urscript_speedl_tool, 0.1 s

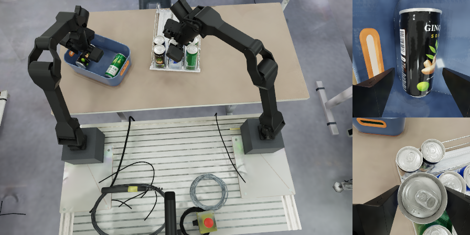R -11 756 607, -45 86 25, 33 -10 94, 48. L -437 871 637, -24 97 6, 89 24 -38, 66. Camera 929, 0 94 35, 100 0 0

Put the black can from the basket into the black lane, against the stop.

speedl(in_tool([-0.025, -0.008, 0.041, -0.03, 0.02, -0.01]), a=5) # right
rq_move(245) # right
speedl(in_tool([0.000, -0.001, 0.027, 0.00, 0.00, 0.00]), a=5) # left
rq_move(59) # left
